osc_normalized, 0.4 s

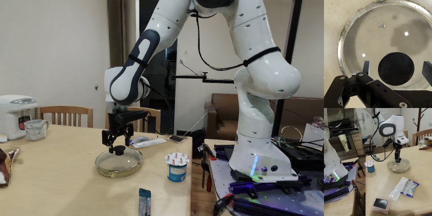R 529 -9 78, -2 1 -100, 50 87 0, 81. Camera 252 618 420, 14 -96 -23, -99 -15 2

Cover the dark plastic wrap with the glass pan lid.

[0.001, -0.003, -0.049, 0.000, 0.000, 0.000, -0.84]
